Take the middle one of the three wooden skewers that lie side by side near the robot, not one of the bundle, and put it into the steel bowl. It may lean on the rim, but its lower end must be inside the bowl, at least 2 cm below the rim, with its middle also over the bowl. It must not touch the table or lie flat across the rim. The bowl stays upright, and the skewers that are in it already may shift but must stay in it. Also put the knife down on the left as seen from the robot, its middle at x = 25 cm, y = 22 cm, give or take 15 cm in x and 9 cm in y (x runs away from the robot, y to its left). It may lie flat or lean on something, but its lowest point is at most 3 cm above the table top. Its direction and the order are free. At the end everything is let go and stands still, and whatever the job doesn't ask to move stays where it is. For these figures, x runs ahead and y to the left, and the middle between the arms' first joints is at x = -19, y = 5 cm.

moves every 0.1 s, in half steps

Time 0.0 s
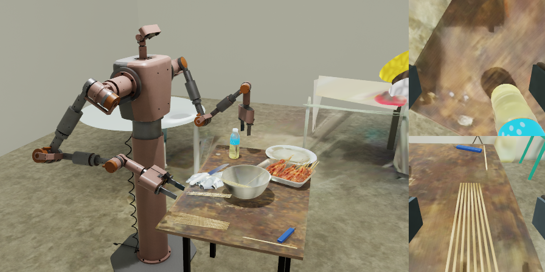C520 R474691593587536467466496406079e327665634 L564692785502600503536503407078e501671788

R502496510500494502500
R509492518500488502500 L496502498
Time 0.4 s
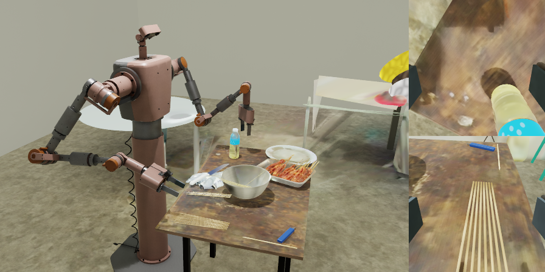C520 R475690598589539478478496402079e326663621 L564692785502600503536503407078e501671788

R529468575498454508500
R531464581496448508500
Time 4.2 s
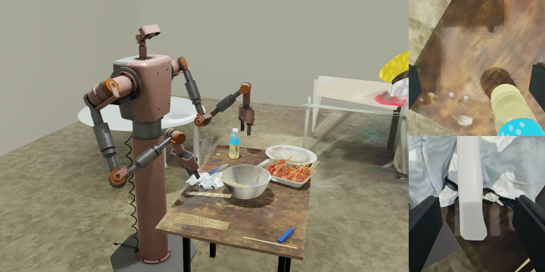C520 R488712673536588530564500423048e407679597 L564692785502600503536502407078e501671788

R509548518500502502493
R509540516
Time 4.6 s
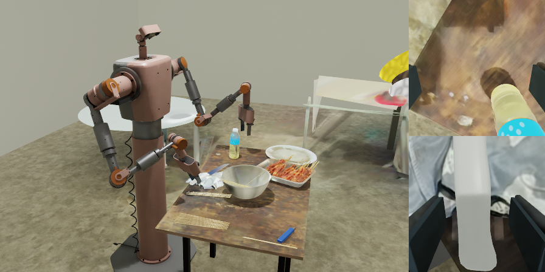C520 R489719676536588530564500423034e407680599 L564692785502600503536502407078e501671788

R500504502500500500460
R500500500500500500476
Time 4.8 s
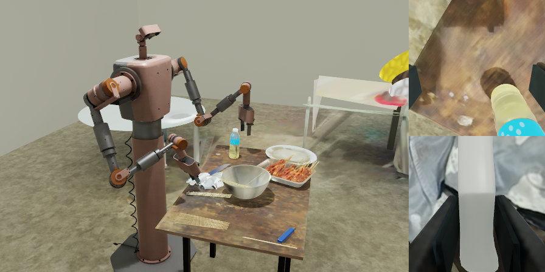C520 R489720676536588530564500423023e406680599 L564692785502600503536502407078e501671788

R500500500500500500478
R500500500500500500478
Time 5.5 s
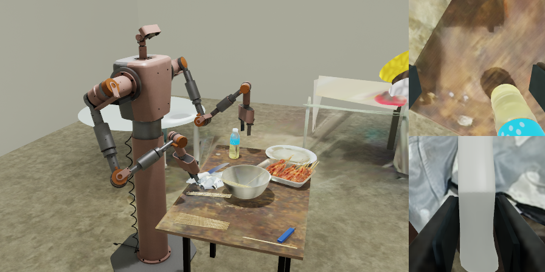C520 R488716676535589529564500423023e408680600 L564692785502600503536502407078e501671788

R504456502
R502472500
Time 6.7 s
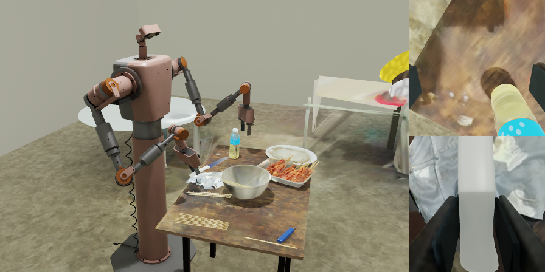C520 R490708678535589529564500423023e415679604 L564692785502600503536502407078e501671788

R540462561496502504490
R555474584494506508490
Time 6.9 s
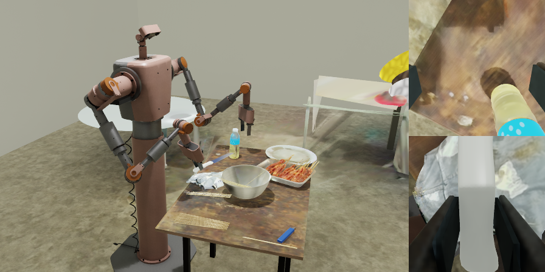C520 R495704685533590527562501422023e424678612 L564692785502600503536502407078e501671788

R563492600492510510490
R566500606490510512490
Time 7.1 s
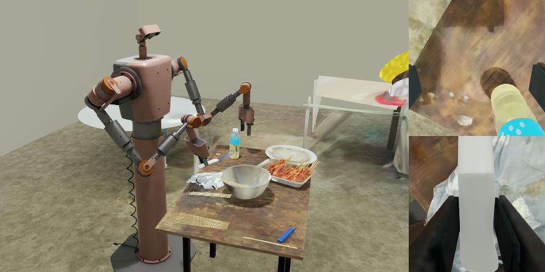C520 R502704695531592523558501419023e434676623 L564692785502600503536502407078e501671788

R566500608490510512490
R559514598490510512490
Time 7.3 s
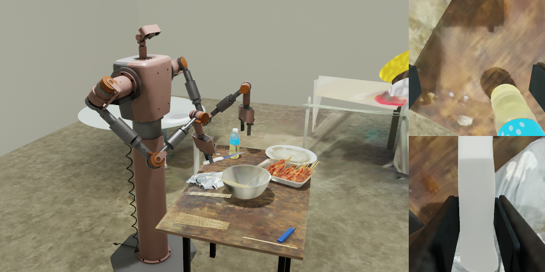C520 R509705706527594519555501416023e442671635 L564692785502600503536502407078e501671788

R557522594490508512490
R534548557494504508490
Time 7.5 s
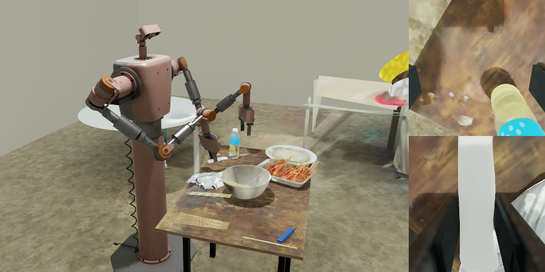C520 R514708714524596516553500415023e447667643 L564692785502600503536502407078e501671788

R513568526e502496510
R500564506e496506490
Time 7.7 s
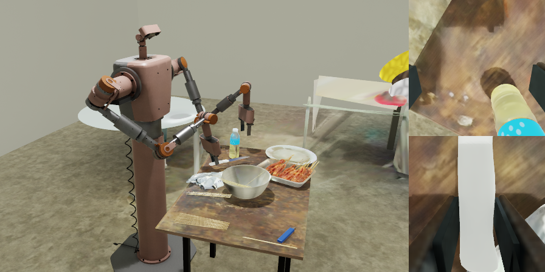C520 R515715716524596515553500415023e447667645 L564692785502600503536502407078e501671788

R500550498
R500536498
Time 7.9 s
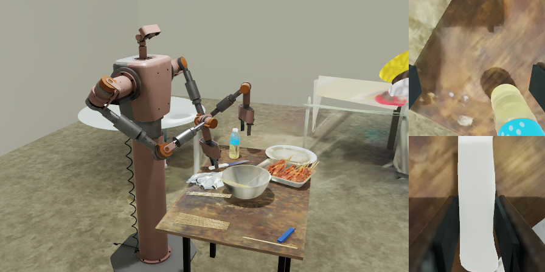C520 R515719716523596515553500415023e447667644 L564692785502600503536502407078e501671788

R498528500
R498516500500500500524
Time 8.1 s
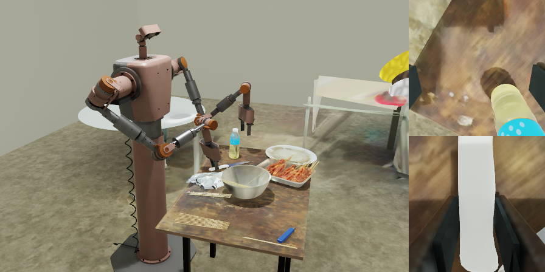C520 R515721716524596515553500415027e446668644 L564692785502600503536502407078e501671788

R500506498500500500524
R500500498500500500515
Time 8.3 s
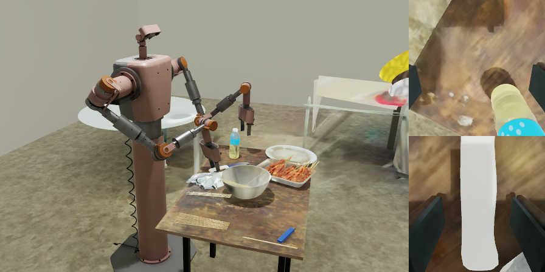C520 R515722716524596515553500415046e446668644 L564692785502600503536502407078e501671788

hold
hold
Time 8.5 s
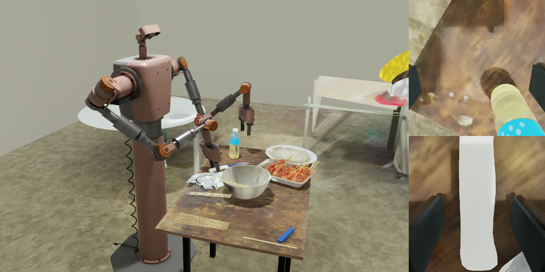C520 R515722716524596515553500415046e446668644 L564692785502600503536502407078e501671788

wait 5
R500488500
R500474500
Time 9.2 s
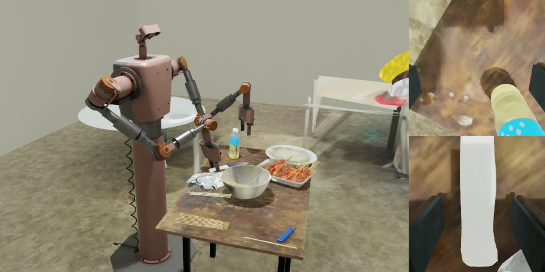C520 R515721716523596514553500415046e446668644 L564692785502600503536502407078e501671788

R500442502
R502414502
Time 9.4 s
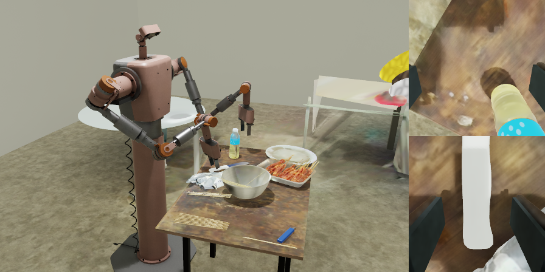C520 R515715716523596514553500415046e448667644 L564692785502600503536502407078e501671788

R495410472500508502462
R488414444498516506462
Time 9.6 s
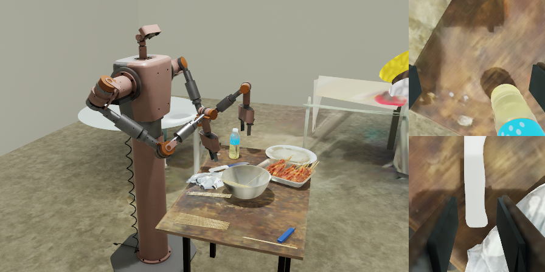C520 R514707714523596514551501414027e450665644 L564692785502600503536502407078e501671788

R481450413498526508482e516492445
R476480393498532512500e502504428
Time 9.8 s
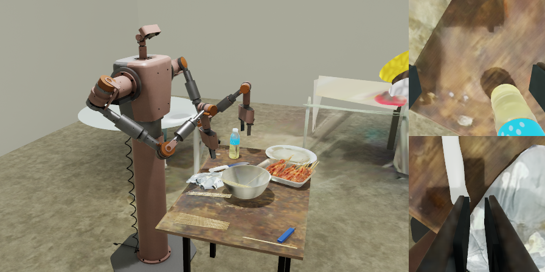C520 R512700706521597512542502409010e452664639 L564692785502600503536502407078e501671788

R474498381496532514500
R474500379496534512500
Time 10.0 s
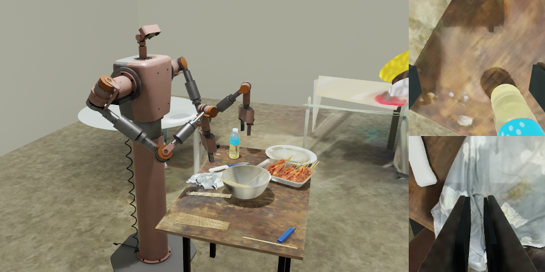C520 R509700690516598507527502404009e450665630 L564692785502600503536502407078e501671788

R472500381496534512500
R472500381496534514500
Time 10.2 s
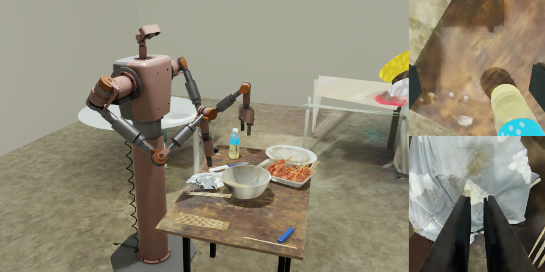C520 R506700678512599504515502401009e447667624 L564692785502600503536502407078e501671788

R470500381496536514500
R470500381498536514500
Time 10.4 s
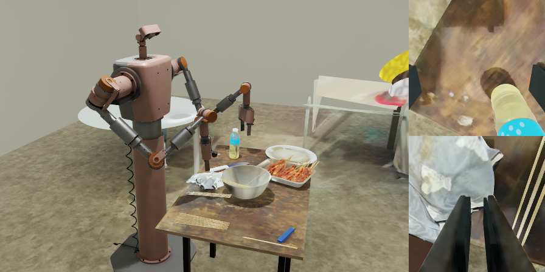C520 R502700665507600501501501400009e444668618 L564692785502600503536502407078e501671788

R472514391498534512500
R477526399496532512500
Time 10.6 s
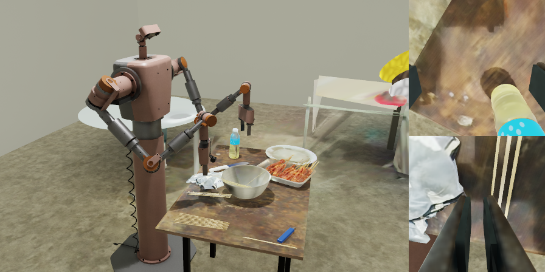C520 R500702654503600500489501401009e441669613 L564692785502600503536502407078e501671788

R484552436498518508500
R493572474
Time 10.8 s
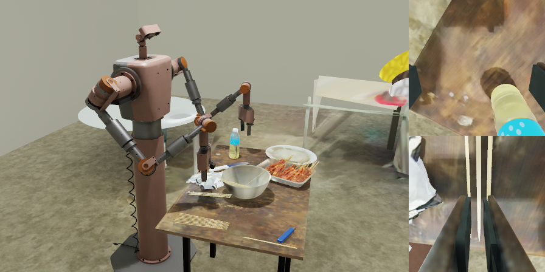C520 R499708649501600500484500401009e437671610 L564692785502600503536502407078e501671788

R494568492
R496554500
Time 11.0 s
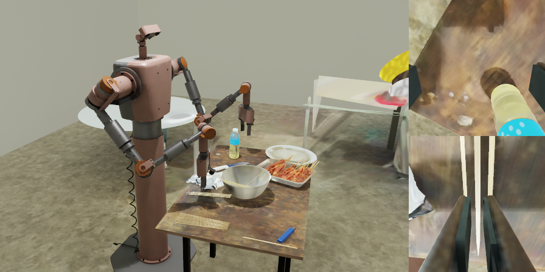C520 R498713648501600500484500401008e434673610 L564692785502600503536502407078e501671788

R498542500
R498534500
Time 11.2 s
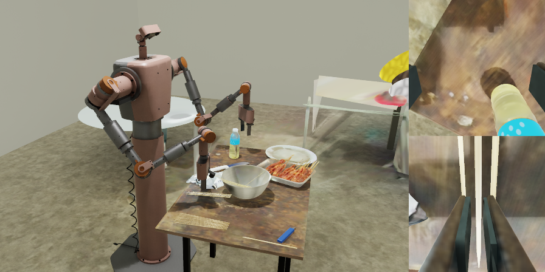C520 R498718648501600500484500401008e432674610 L564692785502600503536502407078e501671788

R498518500
R500504500
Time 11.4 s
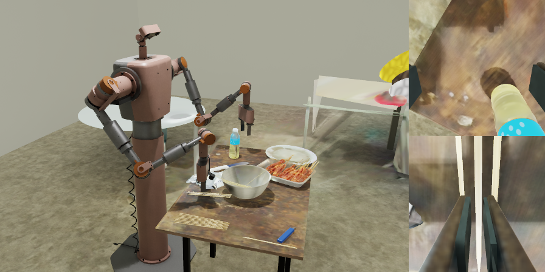C520 R498720648500600500484500401008e432674610 L564692785502600503536502407078e501671788

hold
hold
R500504500
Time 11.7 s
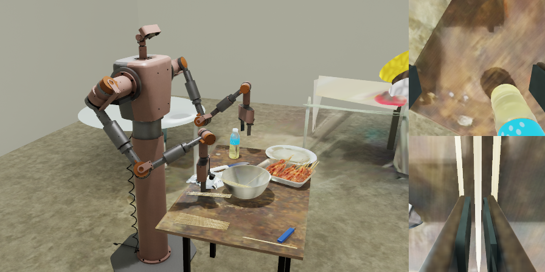C520 R498720648500600500484500401008e432674610 L564692785502600503536502407078e501671788

R500510498
R498512500
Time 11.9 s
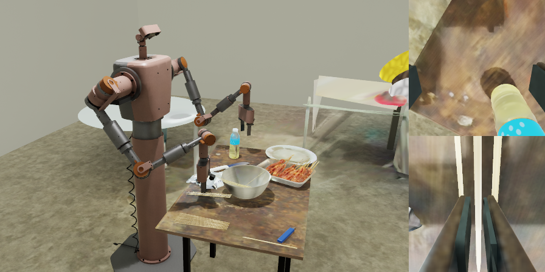C520 R498721648501600500484500401008e431674610 L564692785502600503536502407078e501671788

R498510500
R500506500
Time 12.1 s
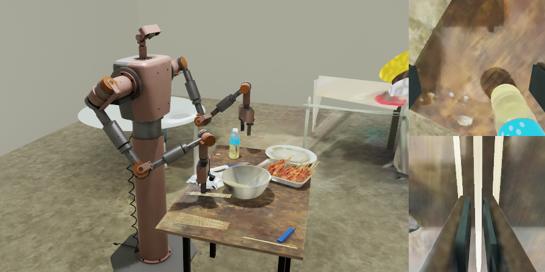C520 R498722648501600500484500401008e431675610 L564692785502600503536502407078e501671788

hold
hold
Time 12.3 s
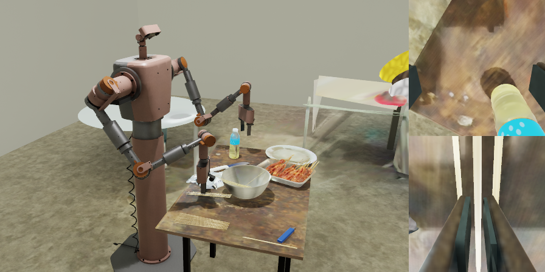C520 R498722648500600500484500401008e431675610 L564692785502600503536502407078e501671788

hold
R500504500
R500508500
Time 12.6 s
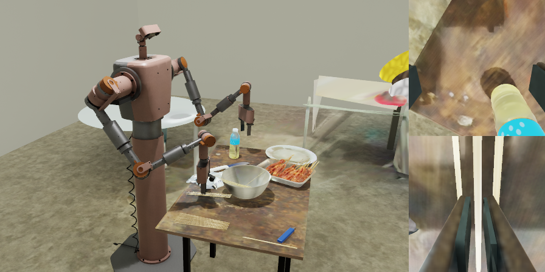C520 R498722648501600500484500401008e431675610 L564692785502600503536502407078e501671788

R500510500
R500510500
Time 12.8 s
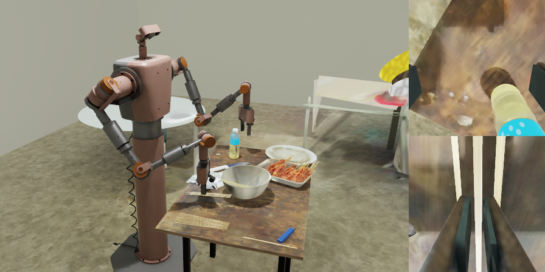C520 R498723648501600500484500401008e431675610 L564692785502600503536502407078e501671788

R500506500
hold
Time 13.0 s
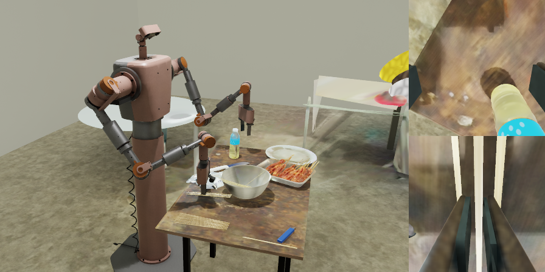C520 R498723648501600500484500401008e431675610 L564692785502600503536502407078e501671788

hold
hold
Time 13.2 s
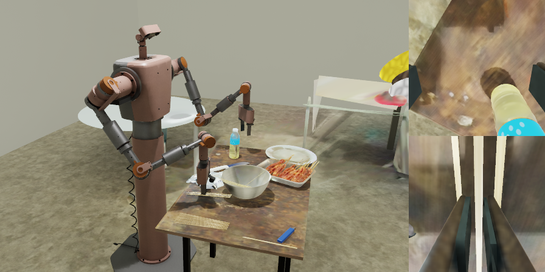C520 R498723648501600500484500401008e431675610 L564692785502600503536502407078e501671788

hold
R500504500
R498504500500500500495
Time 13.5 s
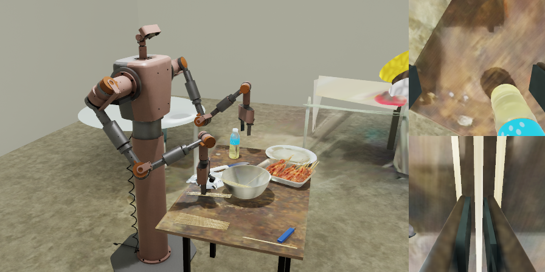C520 R498723649501600500484500401006e431675610 L564692785502600503536502407078e501671788

R500502500500500500495
hold
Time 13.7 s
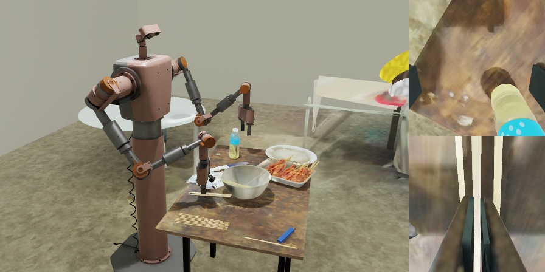C520 R499723649501600500484501401004e430675610 L564692785502600503536502407078e501671788

hold
hold
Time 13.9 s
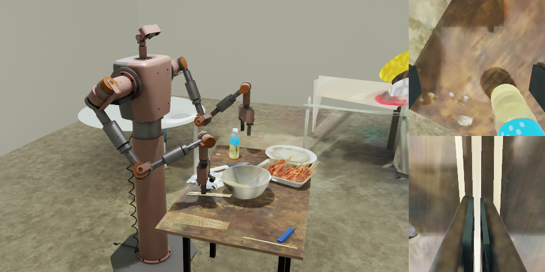C520 R499723649501600500484501401004e430675610 L564692785502600503536502407078e501671788

R494492498500500500508
R492482498
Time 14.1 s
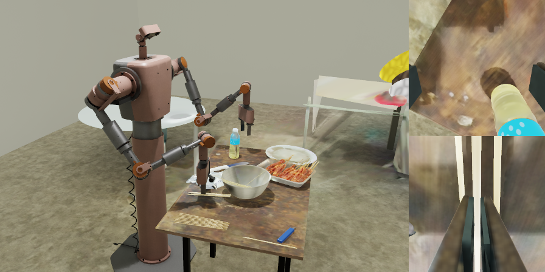C520 R498723648500600500484500401004e430675610 L564692785502600503536502407078e501671788

R480476503
R472472507
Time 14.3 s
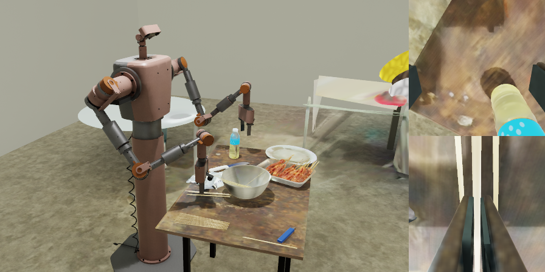C520 R495720649500600500484500401004e430675609 L564692785502600503536502407078e501671788

R482484503
R496496500
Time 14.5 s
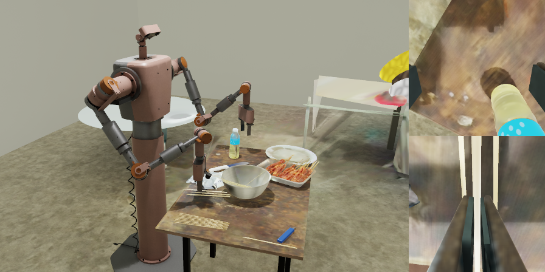C520 R494719649500600500484500401004e429675609 L564692785502600503536502407078e501671788

hold
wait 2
R490492500498500498500
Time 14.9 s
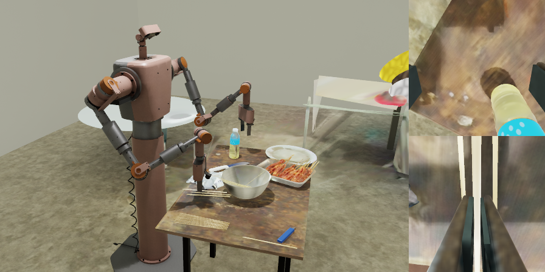C520 R494719649500600500484500401004e429675609 L564692785502600503536502407078e501671788

R480484501
R454466502500500492500
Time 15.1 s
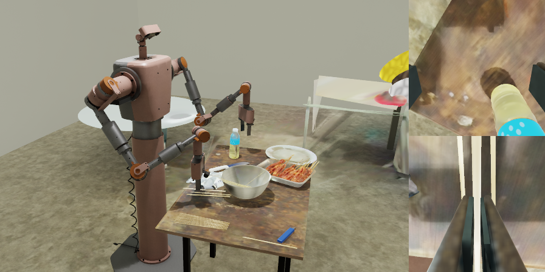C520 R490716649502600499484499401004e427676608 L564692785502600503536502407078e501671788

R434450500500500486500
R428430498497498484500
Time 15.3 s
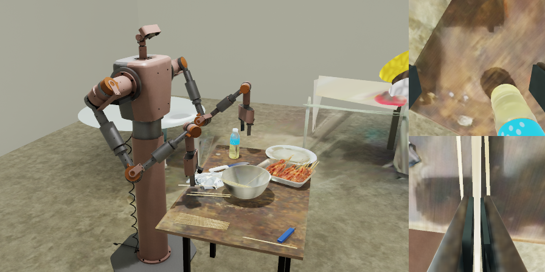C520 R483710649507600499484500401004e423678607 L564692785502600503536502407078e501671788

R430416500495498482500
R462400501497500482500
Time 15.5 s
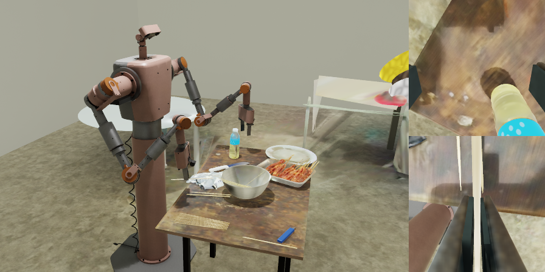C520 R478703649512599497484499401004e421678606 L564692785502600503536502407078e501671788

R494386502497500480500
R548408508499492482500
